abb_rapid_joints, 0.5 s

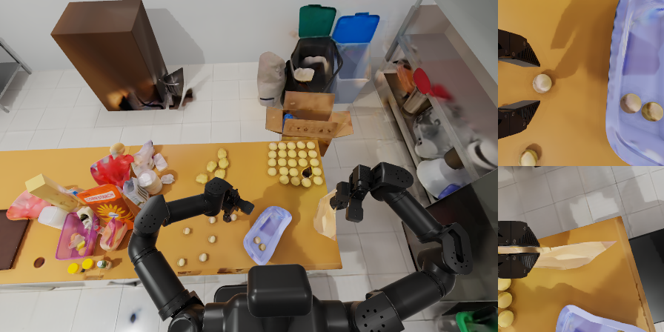R joints -93 -73 84 -102 -9 -42 102, 393 -312 240, 0 0 -100, 27 96 0, 9. L joints 75 142 58 -104 17 27 -62, 434 142 61, -1 0 -100, -83 56 1, 52. Camera 53 54 1228, 49 0 -87, -4 -100 -2
T_ROB_R: MoveAbsJ [-93.0,-73.0,84.3,-101.9,-9.3,-42.2,101.8], vmax, fine, tool0;
T_ROB_R: g_MoveTo 8.7;
T_ROB_L: MoveAbsJ [75.1,142.2,58.4,-104.4,17.5,27.4,-62.1], vmax, fine, tool0;
T_ROB_L: g_MoveTo 52.3;

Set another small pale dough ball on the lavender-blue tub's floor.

T_ROB_R: g_MoveTo 0.0;
T_ROB_L: MoveAbsJ [77.0,142.8,58.1,-103.1,16.9,27.1,-60.7], vmax, fine, tool0;
T_ROB_L: g_MoveTo 53.3;
